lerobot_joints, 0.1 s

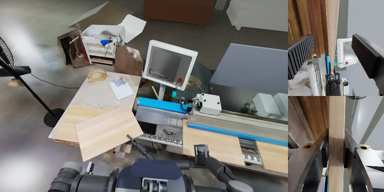R joints -55 92 -9 -81 -66 42 17, 415 188 136, 61 80 -1, 0 1 100, 15. L joints 108 40 -3 -85 108 105 129, 182 432 129, 99 -7 11, -11 -2 99, 58. Camera -54 42 1288, 63 3 -78, 8 -100 2
{"right_j1.pos": -54.5, "right_j2.pos": 91.8, "right_j3.pos": -9.3, "right_j4.pos": -80.5, "right_j5.pos": -66.5, "right_j6.pos": 41.6, "right_j7.pos": 16.8, "right_grip.pos": 20, "left_j1.pos": 107.9, "left_j2.pos": 40.0, "left_j3.pos": -2.6, "left_j4.pos": -85.1, "left_j5.pos": 108.3, "left_j6.pos": 104.6, "left_j7.pos": 129.0, "left_grip.pos": 78}

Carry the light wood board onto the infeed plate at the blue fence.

{"right_j1.pos": -54.5, "right_j2.pos": 91.8, "right_j3.pos": -9.1, "right_j4.pos": -80.6, "right_j5.pos": -66.9, "right_j6.pos": 41.5, "right_j7.pos": 17.4, "right_grip.pos": 0, "left_j1.pos": 110.7, "left_j2.pos": 45.8, "left_j3.pos": -6.3, "left_j4.pos": -93.3, "left_j5.pos": 104.5, "left_j6.pos": 101.5, "left_j7.pos": 139.1, "left_grip.pos": 80}
